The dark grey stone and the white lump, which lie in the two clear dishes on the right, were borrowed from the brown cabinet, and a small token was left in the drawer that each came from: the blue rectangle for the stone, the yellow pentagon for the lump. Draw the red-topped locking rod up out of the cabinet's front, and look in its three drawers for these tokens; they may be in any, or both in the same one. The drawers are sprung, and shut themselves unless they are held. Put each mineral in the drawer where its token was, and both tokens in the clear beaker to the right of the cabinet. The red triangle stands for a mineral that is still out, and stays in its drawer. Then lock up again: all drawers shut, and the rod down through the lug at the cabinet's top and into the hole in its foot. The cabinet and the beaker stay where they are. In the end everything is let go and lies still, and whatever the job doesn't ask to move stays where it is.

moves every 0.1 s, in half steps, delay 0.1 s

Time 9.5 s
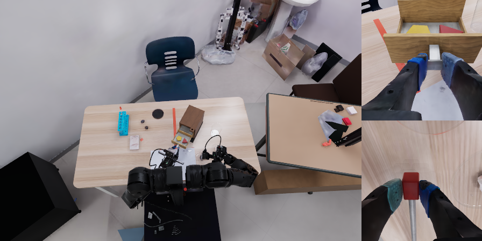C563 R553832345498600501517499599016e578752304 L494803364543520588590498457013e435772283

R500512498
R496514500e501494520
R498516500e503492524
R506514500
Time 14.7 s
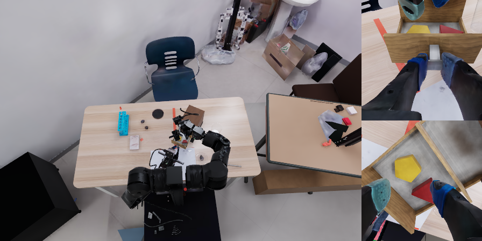C563 R497801377489599511591506541040e549751343 L494803364542520588590498457013e435772283

R490508506500504502500
R496504504
hold
hold
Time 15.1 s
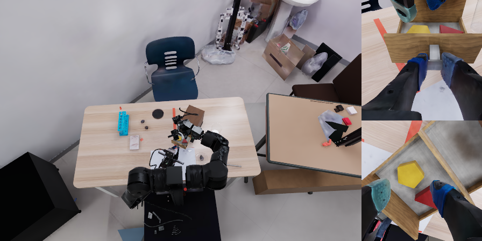C563 R496802378488599511592506539040e547752343 L494803364542520588590498457013e435772283

hold
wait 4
R496508494
R495514488
R496524490
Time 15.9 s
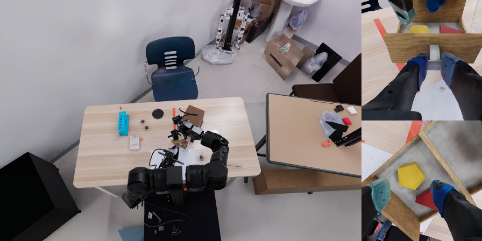C563 R496803377488599511592507538040e547752342 L494803364542520588590498457013e435772283

R498530494
R500528496
R502524498
R500514498500498498460
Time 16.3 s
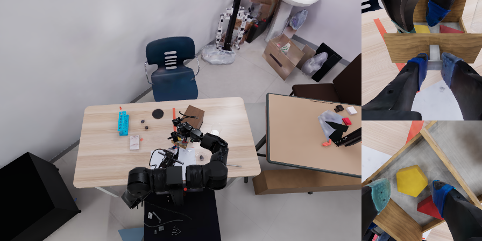C563 R495808377488598512593507537040e547754341 L494803364543520588590498457013e435772283

R500506496498498498460
R502506494498498498470
R502506494498498498470
R502506494498498498470
R504492494
R506476492
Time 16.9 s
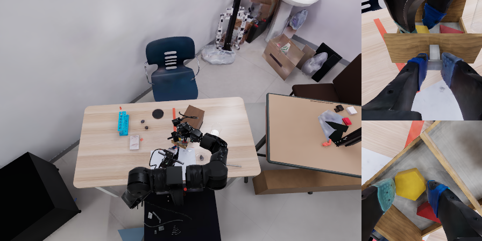C563 R495808377488598513592507538031e547754341 L494803364543520588590498457013e435772283

R529470487498500494490
R549470484498502490490
R567476487501504486490
R571478487501504486490
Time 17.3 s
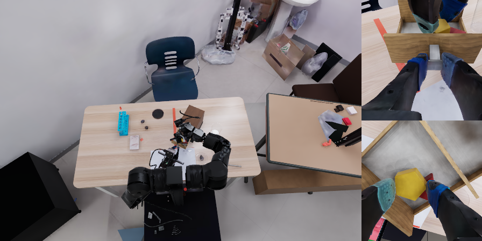C563 R502805373493599509593503537031e551752341 L494803364543520588590498457013e435772283

R567480489501504488490
R568484499502506490490
R572488507502508492490
R572490509502510492490
